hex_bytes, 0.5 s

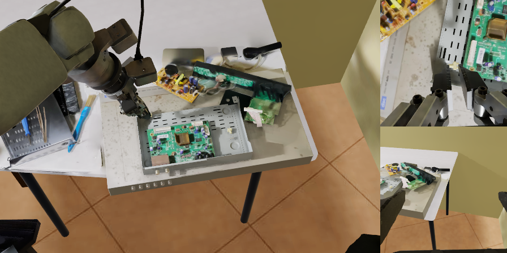R 376 660 363, -37 27 89, 92 0 38, 100. L -91 792 530, 32 94 15, 42 0 -91, 10. Camera 887, 0 85 53, 100 0 0

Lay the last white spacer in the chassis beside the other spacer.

8008008008008008000009E88C78C28F17F65B0FFF
